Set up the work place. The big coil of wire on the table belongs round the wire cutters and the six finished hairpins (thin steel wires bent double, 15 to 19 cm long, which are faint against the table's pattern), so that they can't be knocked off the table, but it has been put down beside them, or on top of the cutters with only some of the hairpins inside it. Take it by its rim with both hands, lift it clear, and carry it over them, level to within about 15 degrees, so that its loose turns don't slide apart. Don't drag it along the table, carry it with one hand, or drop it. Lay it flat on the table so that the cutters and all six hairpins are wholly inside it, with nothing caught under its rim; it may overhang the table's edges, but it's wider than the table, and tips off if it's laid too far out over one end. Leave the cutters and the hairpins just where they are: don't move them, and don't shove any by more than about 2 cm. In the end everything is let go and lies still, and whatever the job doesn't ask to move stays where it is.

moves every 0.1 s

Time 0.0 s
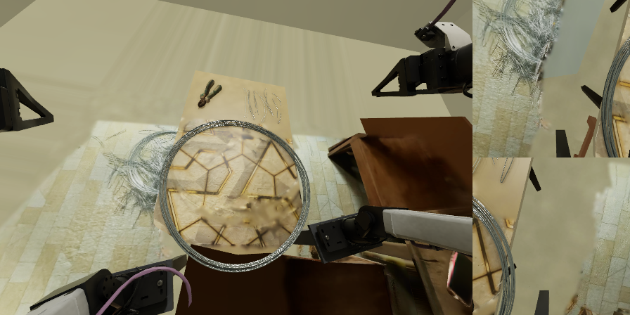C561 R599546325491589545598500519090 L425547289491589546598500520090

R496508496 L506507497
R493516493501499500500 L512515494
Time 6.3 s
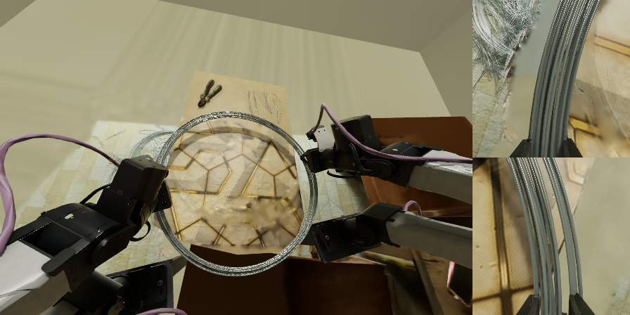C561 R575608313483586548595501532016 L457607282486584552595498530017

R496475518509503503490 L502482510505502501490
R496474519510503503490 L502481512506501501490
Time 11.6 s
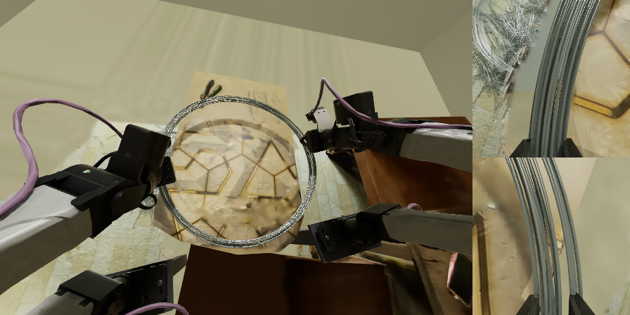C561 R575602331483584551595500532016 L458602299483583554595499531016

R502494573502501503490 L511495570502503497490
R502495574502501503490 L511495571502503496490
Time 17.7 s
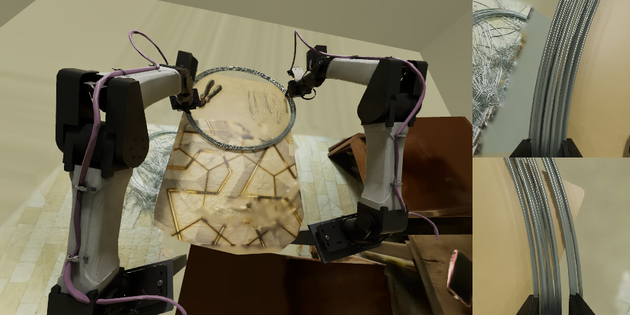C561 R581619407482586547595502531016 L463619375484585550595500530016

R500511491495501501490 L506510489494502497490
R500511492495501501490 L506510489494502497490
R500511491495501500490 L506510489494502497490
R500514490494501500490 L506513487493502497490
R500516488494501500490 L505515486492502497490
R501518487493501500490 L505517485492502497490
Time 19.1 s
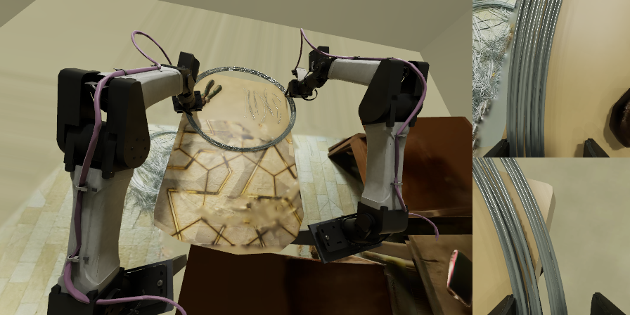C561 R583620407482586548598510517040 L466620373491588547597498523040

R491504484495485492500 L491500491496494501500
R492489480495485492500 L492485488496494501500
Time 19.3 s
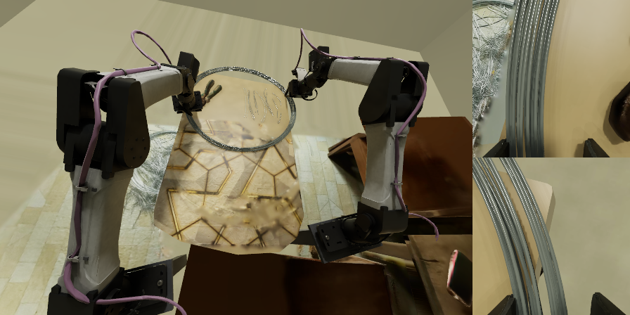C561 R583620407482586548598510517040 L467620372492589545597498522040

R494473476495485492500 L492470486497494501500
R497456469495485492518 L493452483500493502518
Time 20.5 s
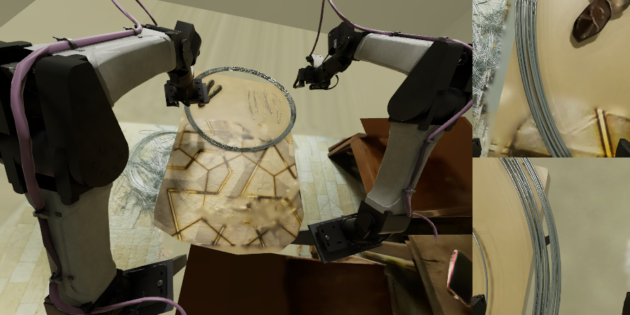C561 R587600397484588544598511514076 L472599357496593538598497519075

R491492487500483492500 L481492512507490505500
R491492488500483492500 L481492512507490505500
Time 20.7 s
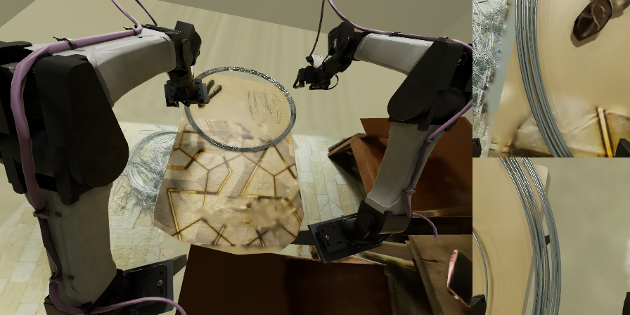C561 R587600396484588544598511514076 L472599357496593537598497519075

R491491488500483492500 L482492513508490505500
R490491488500483492500 L482492513508490505500
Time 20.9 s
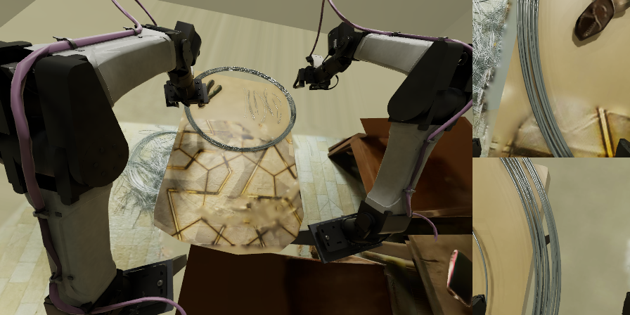C561 R587600396484589543598511514076 L472599357495593537598497520075

R490491488500483492500 L483492513508491505500
R490491488501483493500 L483492512507492505500
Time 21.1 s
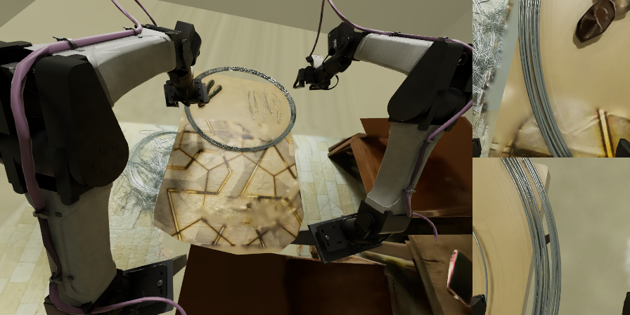C561 R587600396484589543598511514076 L472599357495593538598497521075

R490491488501483493500 L484492512507492504500
R490491489501483493500 L484492512507492504500
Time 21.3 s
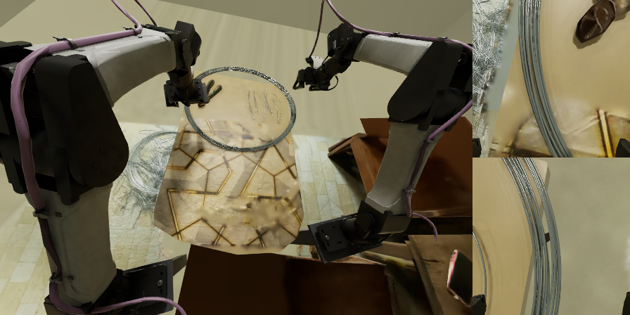C561 R587601396484589543598511514076 L472599357495593538598497521075

R490488491502483493500 L485492512507492505500
R490487491502483493500 L485492512507493505500
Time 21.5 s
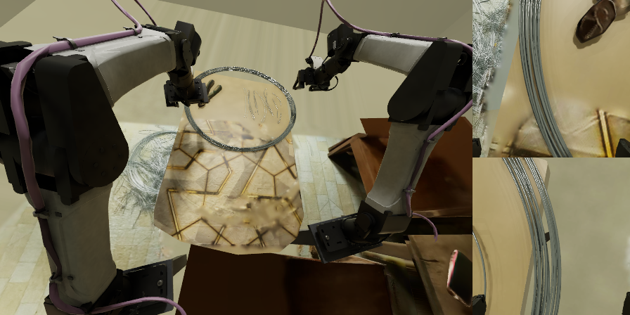C561 R587601396484589542598511514076 L472599357495593538598497521075

R490487491502483493500 L485492512507493505500
R490487491502483493500 L484492512507493505500
R490487491502483493500 L485492512507493505500
R490487491502483493500 L485492512507493505500
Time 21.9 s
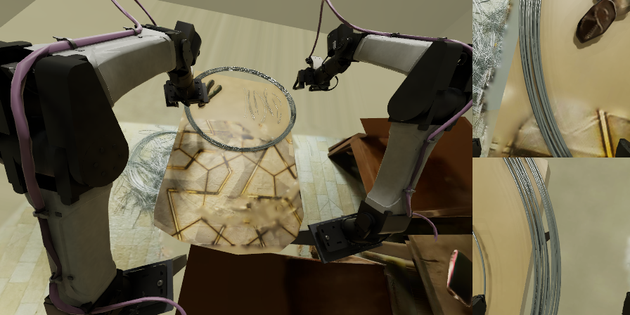C561 R587601395484589542598511515076 L472599357495593538598497521075

R492487492502484493500 L485492512507493505500
R494488493502485494500 L484492512507493505500
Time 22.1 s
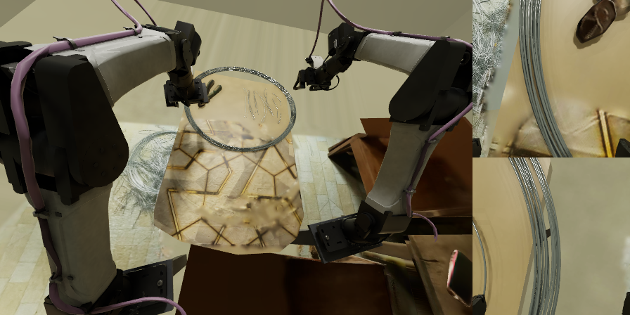C561 R587599395484589542598509518076 L471599358494592538598497521075

R494491495502487494500 L484492512507493505500
R494495496501488495500 L487493510507494504500
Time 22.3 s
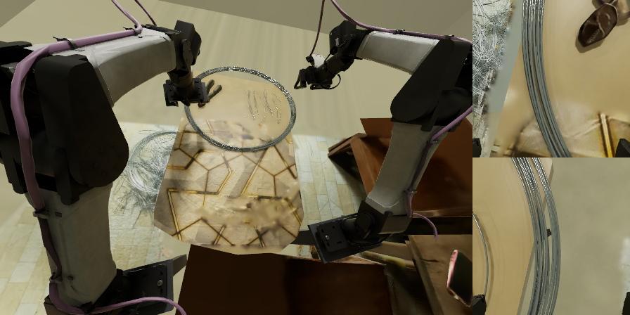C561 R587598394484589542598509519076 L471599358493592539598498522075

R494496497501489495500 L488494509506494504500
R494496498502489496500 L489494508505494504500
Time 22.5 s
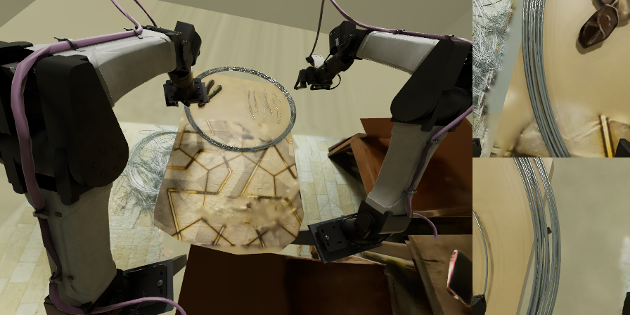C561 R587599394484590541598509519076 L471599358493592539597498522075

R494496499502490496500 L489492508505495504500
R494495499502490496500 L489492508505495503500
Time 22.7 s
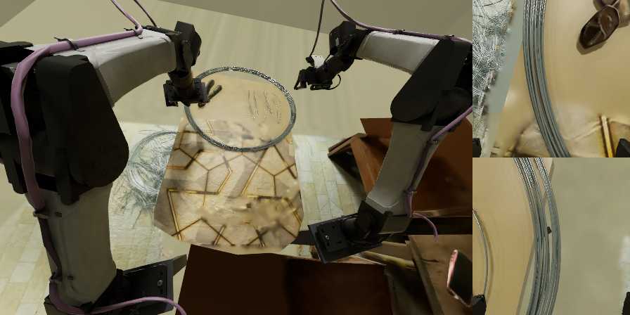C561 R587599394484590541598509519076 L471599358493592539597498523075

R494495499503490496500 L489492508505495503500
R494495499503490496500 L489492508505495503500
R494495499502490496500 L489492508505495503500
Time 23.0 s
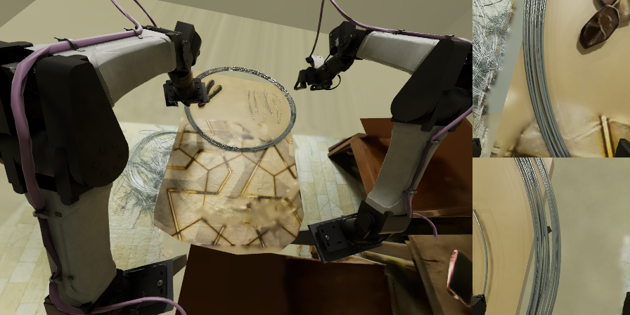C561 R587599394484590541598509519076 L471599358493592539597498523075

R494495500503490496500 L489492508505495503500
R494494500503490496500 L489492508505495503500
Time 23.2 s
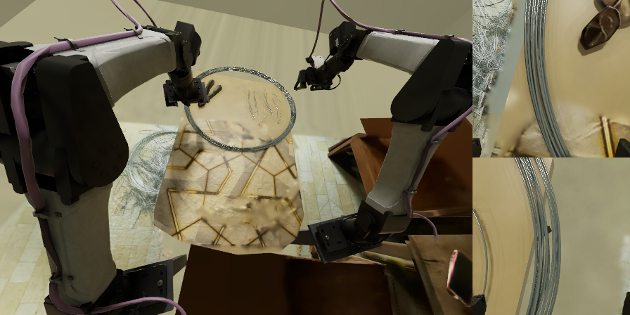C561 R587599393484590541598509519076 L471599358492592539597498523075

R494494500503490496500 L490493508505495503500
R494494500503490496500 L492493506504496502500
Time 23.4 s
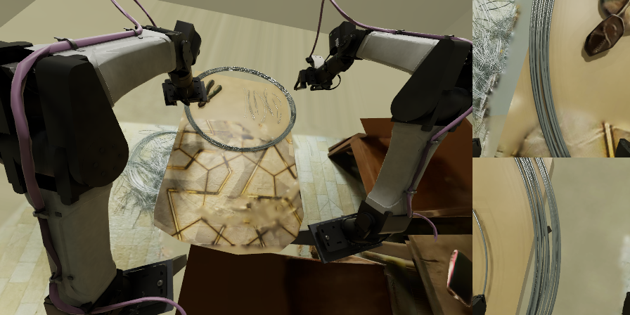C561 R587599393484590541598509519076 L470598359490591541597499525075

R494494500503490496500 L494494504503498502500
R494495500503490496500 L496495503
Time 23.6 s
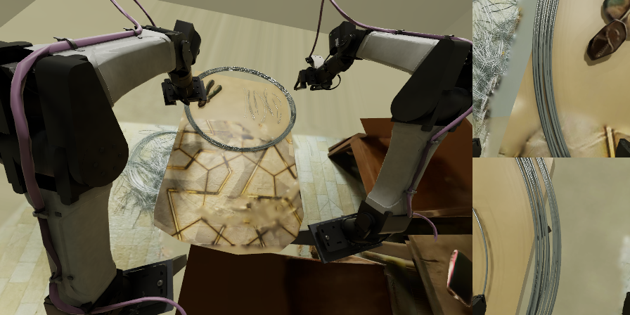C561 R587599393484590541597508521076 L469598360489590541597499526075

R494495500503490496500 L496496502
R496496500502492497500 L497496502
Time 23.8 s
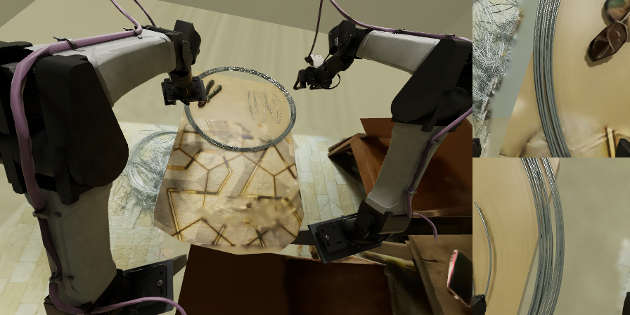C561 R586598393484590541597507523076 L469598360489590542597500526075

R498497500502493497500 L497496502
R499498500501494497500 L497496501
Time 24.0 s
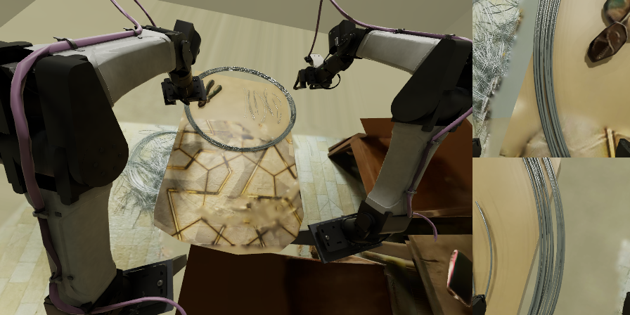C561 R586598393484590541597507524076 L469598360489590542597500526075

R499498500501494498500 L498496501
R498498500501495498500 L497496501
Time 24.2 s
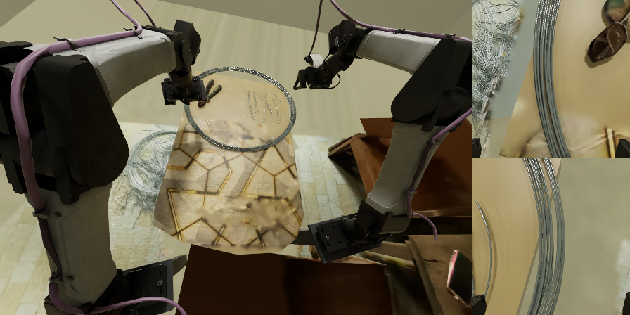C561 R586598393484590541597507524076 L469598360489590542596500526075

R499498500501495498500 L497496501
R499498500501495498500 L497496501
R499498500501495498500 L497496501
R499498500501495498500 L497496501
R498498500501495498500 L498496501
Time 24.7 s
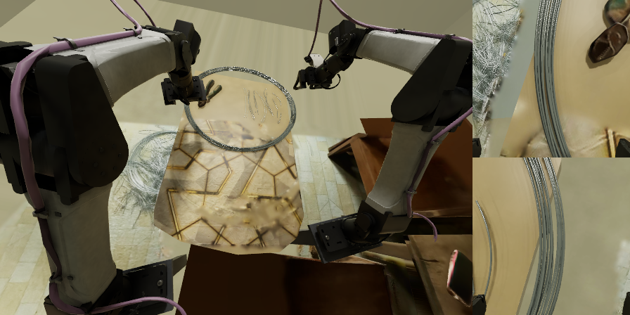C561 R586598393484590541597506525076 L469598360489590542596500526075

R499498500501495498500 L498497501
R499498500501497499500 L499497500
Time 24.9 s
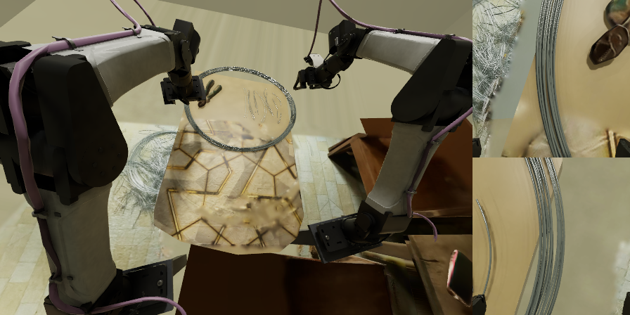C561 R586598393484590541596506526076 L468598360488590542596500527075

R499498500501497499500 L500498500
R499498500
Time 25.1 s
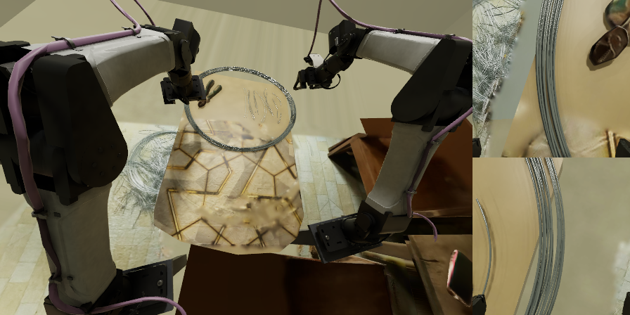C561 R586598393484590541596505527076 L468597360488590542596500527075

done
